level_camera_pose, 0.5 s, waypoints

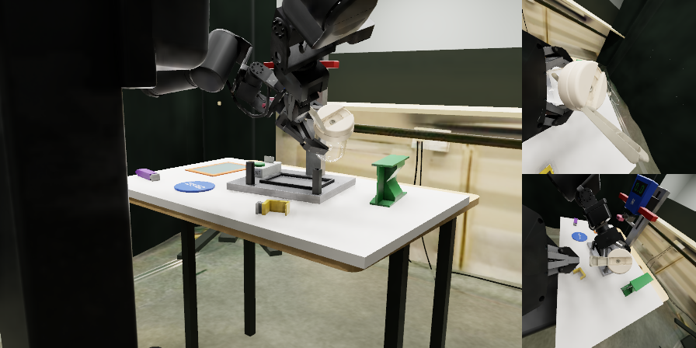R 63 62 832, -1 69 72, 55 61 -57, 0. L 152 128 975, 82 56 -9, -49 62 -61, 71. Camera 276, 0 21 98, 100 0 0
R516516458499569572555561443000 L538532494582556491451562439071

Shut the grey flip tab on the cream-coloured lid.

R516518459499570572555560442000 L538532494582556491451562439056
